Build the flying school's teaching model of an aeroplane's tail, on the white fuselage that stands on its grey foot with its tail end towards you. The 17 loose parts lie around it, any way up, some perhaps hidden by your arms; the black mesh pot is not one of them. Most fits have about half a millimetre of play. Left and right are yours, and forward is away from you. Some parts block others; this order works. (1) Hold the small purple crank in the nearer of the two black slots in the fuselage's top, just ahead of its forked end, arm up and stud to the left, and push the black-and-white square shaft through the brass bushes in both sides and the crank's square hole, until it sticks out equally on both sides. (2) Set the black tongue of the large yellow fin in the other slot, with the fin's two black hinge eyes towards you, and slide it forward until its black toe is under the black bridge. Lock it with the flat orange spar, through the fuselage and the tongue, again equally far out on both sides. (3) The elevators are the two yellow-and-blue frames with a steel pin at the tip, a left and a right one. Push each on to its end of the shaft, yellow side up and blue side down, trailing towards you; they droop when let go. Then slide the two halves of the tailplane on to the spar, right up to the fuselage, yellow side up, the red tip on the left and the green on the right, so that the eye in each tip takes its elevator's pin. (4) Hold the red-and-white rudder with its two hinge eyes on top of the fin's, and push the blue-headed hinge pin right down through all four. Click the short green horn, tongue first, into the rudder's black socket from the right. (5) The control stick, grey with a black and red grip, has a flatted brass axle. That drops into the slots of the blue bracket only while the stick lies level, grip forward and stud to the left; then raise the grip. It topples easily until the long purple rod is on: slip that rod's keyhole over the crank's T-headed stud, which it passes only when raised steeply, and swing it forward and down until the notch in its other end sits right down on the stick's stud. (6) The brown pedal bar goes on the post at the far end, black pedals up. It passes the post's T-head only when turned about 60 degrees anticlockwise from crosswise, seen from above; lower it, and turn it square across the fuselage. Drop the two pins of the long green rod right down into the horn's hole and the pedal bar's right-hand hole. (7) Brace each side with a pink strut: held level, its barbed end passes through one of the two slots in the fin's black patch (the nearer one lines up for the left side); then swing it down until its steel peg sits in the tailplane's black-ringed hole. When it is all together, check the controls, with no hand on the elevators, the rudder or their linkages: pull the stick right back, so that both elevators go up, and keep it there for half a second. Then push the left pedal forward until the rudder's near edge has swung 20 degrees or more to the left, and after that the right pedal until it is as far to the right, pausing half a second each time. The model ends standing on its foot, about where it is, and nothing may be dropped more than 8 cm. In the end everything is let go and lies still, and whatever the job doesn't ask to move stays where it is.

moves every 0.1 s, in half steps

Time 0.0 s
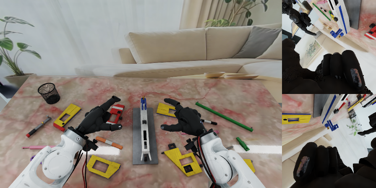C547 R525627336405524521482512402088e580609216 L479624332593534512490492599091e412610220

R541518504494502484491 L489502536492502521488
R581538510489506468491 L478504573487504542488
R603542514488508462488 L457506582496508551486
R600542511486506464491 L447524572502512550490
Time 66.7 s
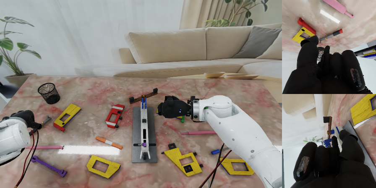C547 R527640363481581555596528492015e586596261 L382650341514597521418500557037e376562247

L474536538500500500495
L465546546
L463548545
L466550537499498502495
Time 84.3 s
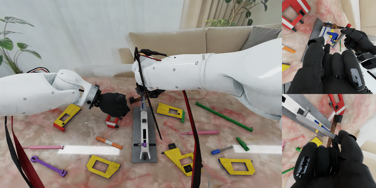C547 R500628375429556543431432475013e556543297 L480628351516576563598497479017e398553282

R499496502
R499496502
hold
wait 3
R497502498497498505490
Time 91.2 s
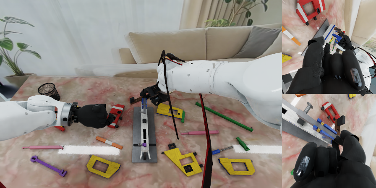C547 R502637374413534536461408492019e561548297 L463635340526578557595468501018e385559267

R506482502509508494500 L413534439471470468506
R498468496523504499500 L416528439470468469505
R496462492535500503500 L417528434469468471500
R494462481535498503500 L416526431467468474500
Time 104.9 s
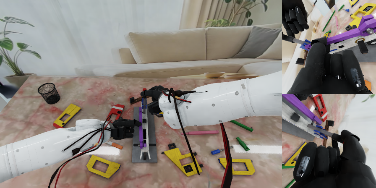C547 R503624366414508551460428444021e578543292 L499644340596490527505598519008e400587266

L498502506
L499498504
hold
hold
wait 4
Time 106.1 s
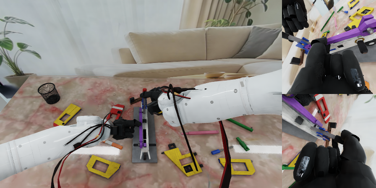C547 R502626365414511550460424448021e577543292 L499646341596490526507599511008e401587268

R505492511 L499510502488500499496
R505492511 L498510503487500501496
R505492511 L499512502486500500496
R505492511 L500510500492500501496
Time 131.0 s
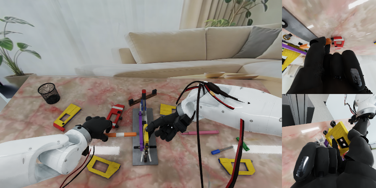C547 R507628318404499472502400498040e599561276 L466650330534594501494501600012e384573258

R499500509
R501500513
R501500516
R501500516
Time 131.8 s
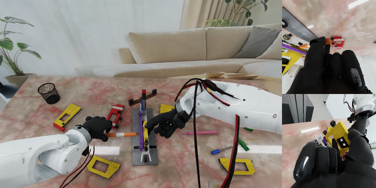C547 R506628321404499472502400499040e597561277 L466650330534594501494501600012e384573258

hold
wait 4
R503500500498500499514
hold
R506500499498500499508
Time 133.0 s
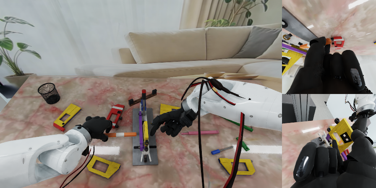C547 R514629323404501471500400496049e599560276 L466650330534594501494501600012e384573258

R536520518540488492500
R514520508546484486495
R505522503549484483495
R494518501550482481495 L503510500
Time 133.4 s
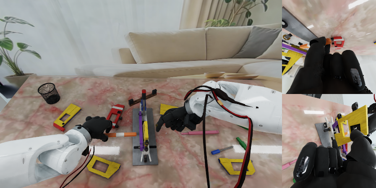C547 R519634328409524466491409460045e603558273 L466650330535594501494501600012e384573258

R494520498550484481500 L506518502
R492520497550482484495 L507524500
R493522495549482486500 L507524497
R493524495548482487500 L510522497
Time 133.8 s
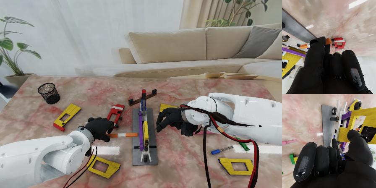C547 R519638330418549470487433427039e605558271 L467653331535594501494501600012e386575259

R493528493548482487500 L512518496
R496530492549482490494 L508510496
R494532491547480492494 L501506496
R497536493547480492500 L498504496
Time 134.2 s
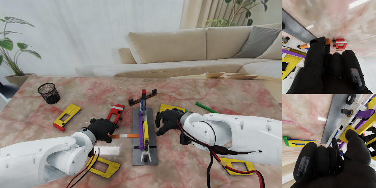C547 R518643332426565483494468405033e605561269 L469655330535594501494501600012e387577260

R496536495549480490500 L498504496
R493544495544484487500 L498504499
R490550498539488486500 L498502499
R477550494520492492500
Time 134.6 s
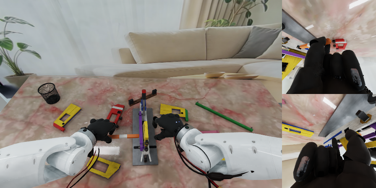C547 R516650333433574497504500400033e602566271 L468655330535594501494501600012e387577260

R471550492
R481526496
R492510497
hold
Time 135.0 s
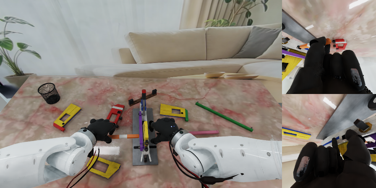C547 R513654332433574497505500400033e599570273 L469655330535594501494501600012e387577260

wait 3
R497502498 L504500498
R493502495 L510500497
R491502496500502500500 L516500499
R491500496 L518500498
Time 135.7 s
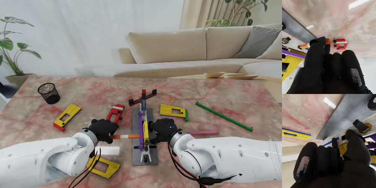C547 R512655332434575498504500400033e598571273 L470655330534594501494501600012e388577260

R491500496 L514500500
R495500497 L514502500
L514502500
L514502500
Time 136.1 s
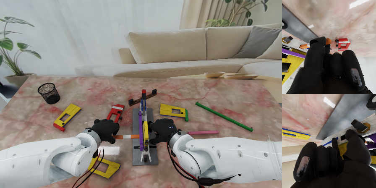C547 R512655332433575498504500400033e598571273 L473655330535594501494501600012e389578261

L513502502
L514500500
L514500500
L516500502
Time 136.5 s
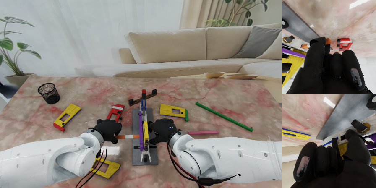C547 R512655332433575498504500400033e598571273 L475655330534594501494501600012e390579262

L510500502
L504500501
hold
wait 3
R497498498 L512500501
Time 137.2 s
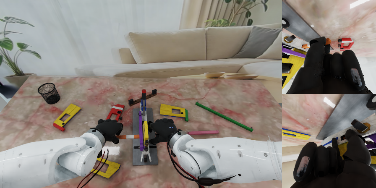C547 R512655332433575498503500400033e598571273 L477655330534594501494501600012e391580263

R497498498 L520500502
R497498498 L528500502
L528500502
L529498501
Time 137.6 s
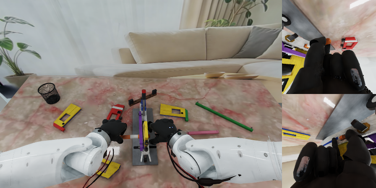C547 R512655332433575498503500400033e598571273 L481655330534594501493501600012e394582265

L529498501
L530498502
L533498501
L530496496
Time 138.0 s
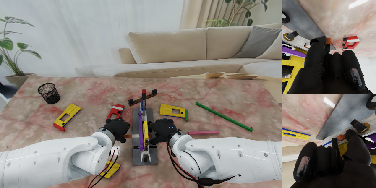C547 R512655332433575498503500400033e598571273 L484656331533594502492501600010e397583267

L533496494500506497493
L535494495500506497494
L538494495498506496495
L536494494499506494500
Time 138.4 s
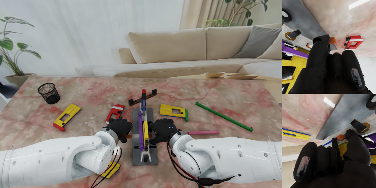C547 R512655332433575498503500400033e598571273 L486656332532595501493502600002e399584268

L536494494501504496500e514514500
L536494494
L532494493499504494500
L526494494498506496500
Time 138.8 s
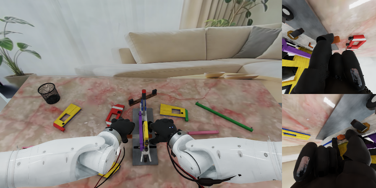C547 R512655332433575498503500400033e598571273 L489656332532595501492502600000e400585268

L523494494500506497500
L522494493501504496500
L522494493501504496500
L522494493501504496500
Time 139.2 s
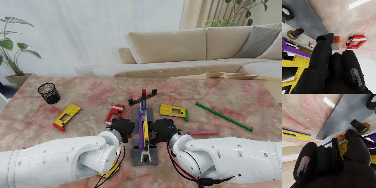C547 R512655332433575498503500400033e598571273 L489656332532595501492502600000e400585269

L522494493501506496500
L522494493501506496500
L520494492501506496500
L520494492499504494500
L520494492499504494500
L520494492501506496500
L520494492501506496500
L520494492501506496500
L520494492500504497500
L520494492500504497500
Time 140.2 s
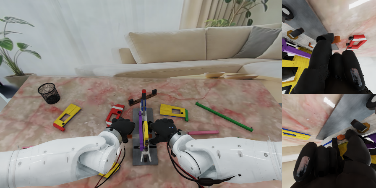C547 R512655332433575498503500400033e598571273 L489656332532595501492501600000e400586269

L520494492499506494500
L516496494500504497500
L510498497
L504498498500500500500
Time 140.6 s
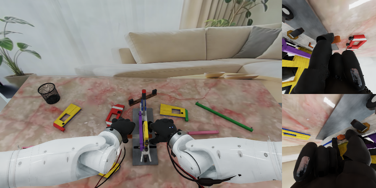C547 R512655332433575498503500400033e598571273 L489656332532595501492502600000e401586269

L500500500
L497502500
hold
hold
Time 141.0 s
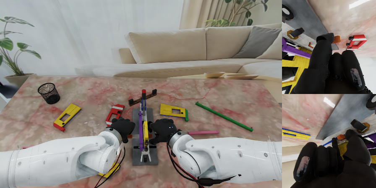C547 R512655332433575498503500400033e598571273 L489656332532595501492501600000e400585268

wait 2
L491500499500498500514
L485500497500498500510
L482498497500500500515
L482496497500500500509
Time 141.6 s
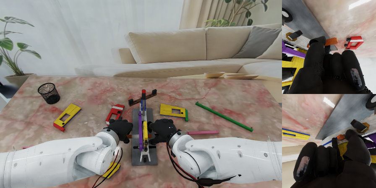C547 R511655332433574498504500400033e598571273 L486657331532595501492502600014e398585267

L482496497502500501514
L485496497500500500512
L482480497503502482505
L478462499503502465500
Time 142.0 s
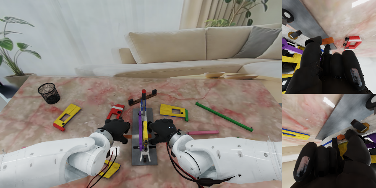C547 R511655332433574498504500400033e598571273 L483654330540591501494502600026e394583264

L468472500503500461494
L471482499504502459494
L470500498503502461486
L464508502503500461488
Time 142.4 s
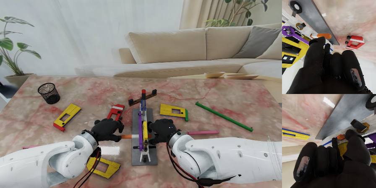C547 R511655332433574498504500400033e598571273 L479650330567574502497500600012e388583255

L472514502503500465493e498520472
L477520501502500470500
L496522502500498483496
L509524504
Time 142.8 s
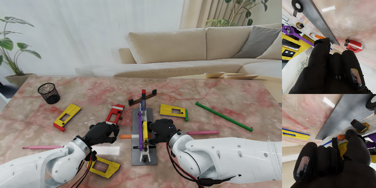C547 R511655332433574498504500400033e598571273 L476654330578562503497500600000e389586252

L513508502
L504502501
hold
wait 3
R497500500 L506498502
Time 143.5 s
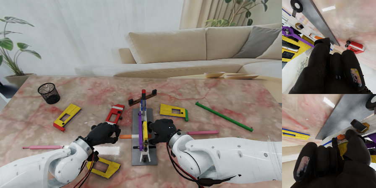C547 R511655332433574498504500400033e598571273 L477655330578562503496500600000e390587252

R496500499500502497500 L510498502
L513498502
L514498500
L517498500
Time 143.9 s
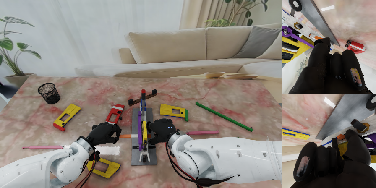C547 R511655332434575498503500400033e597571273 L478655331578562504495500600000e391588253

L520498499
L520498497
L516498494
L516498492
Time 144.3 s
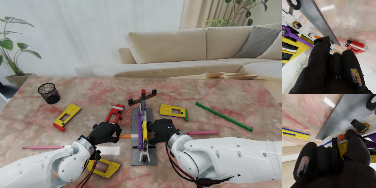C547 R511655332434575498503500400033e597571273 L478655332578563505495499600000e391588253

L516498492
L516498492
L516498492
L516498492
L516498492
L516498492
L516498492
L516498492
L516498492
L516498492
L516498492
L516498492
L511498495
L504500498500502500500
L500502500500500500500
L499502502
hold
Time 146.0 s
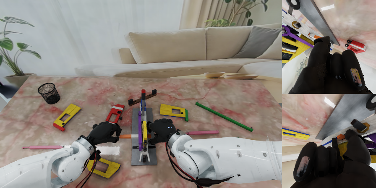C547 R511655332434575498503500400033e597571273 L478655332578563505495499600000e391588253

hold
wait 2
L500498497
L497498493498504499500
L496496492
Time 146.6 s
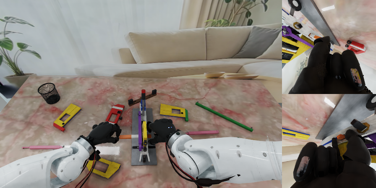C547 R511655332434575498503500400033e597571273 L478655331578562503496500600000e391588253

L493496495500504500500
L498496496
L501496498
L503496500
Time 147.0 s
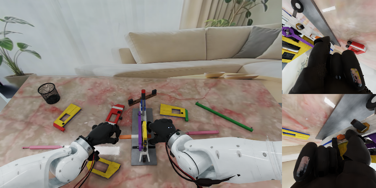C547 R511655332434575498503500400033e597571273 L478655330578562502498500600000e390587253

L504496501
L506498499
L508496499
L508496499
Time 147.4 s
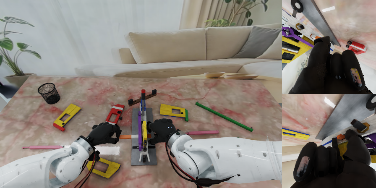C547 R511655332434575498503500400033e597571273 L478655330578562502497500600000e390587253

L510496500
L508496499
L506496499
L506496499
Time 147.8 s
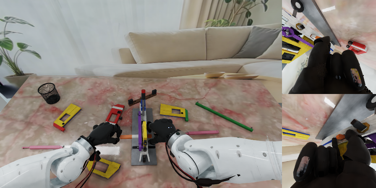C547 R511655332434575498503500400033e597571273 L479655330578562502497500600000e391588253

L506498499
L504498498
hold
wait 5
L504498501
